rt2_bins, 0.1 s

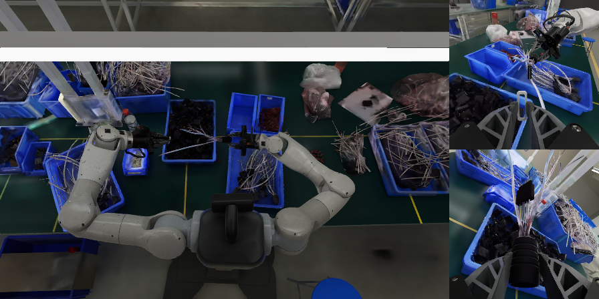R 478 -12 240, 29 89 -36, 78 0 62, 30. L 427 267 328, 25 -85 -47, -94 -33 10, 9. Camera -140 41 1283, 47 -3 -88, -3 -100 2

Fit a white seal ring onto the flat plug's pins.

0 128 128 128 128 128 128 255 130 112 126 128 127 129 255
